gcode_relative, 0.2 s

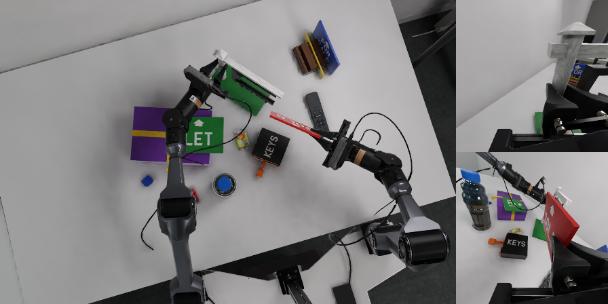R 339 -171 183, 68 67 -30, 73 -61 32, 6. L 609 25 159, 61 -77 -16, -78 -62 0, 21. Camera 223 105 1470, 10 -2 -99, -27 -96 -1

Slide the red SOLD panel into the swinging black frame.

T1 G91 G1 X-1.7 Y-7.3 Z-6.9 A2.3 B2.5 C-1.9 S0.0
T2 G91 G1 X0.0 Y0.0 Z0.0 A0.0 B0.0 C0.0 S8.1
